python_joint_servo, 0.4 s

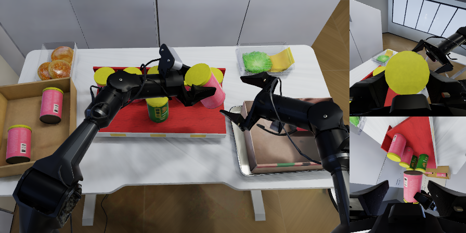R joints -4 79 -68 59 53 87, 370 -152 271, 58 65 -50, -81 53 -26, 99. L joints -23 106 -95 -79 50 72, 401 -69 291, 28 -92 -27, -91 -35 24, 68. Camera -7 1 846, 48 1 -88, 1 -100 0
right.servo_j([-0.064, 1.386, -1.184, 1.038, 0.923, 1.512])
right.gripper.move(0.099)
left.servo_j([-0.404, 1.843, -1.661, -1.374, 0.873, 1.250])
left.gripper.move(0.068)

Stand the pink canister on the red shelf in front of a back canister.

right.servo_j([-0.164, 1.379, -1.214, 0.812, 1.030, 1.530])
right.gripper.move(0.094)
left.servo_j([-0.282, 1.735, -1.617, -1.129, 0.919, 1.089])
left.gripper.move(0.063)
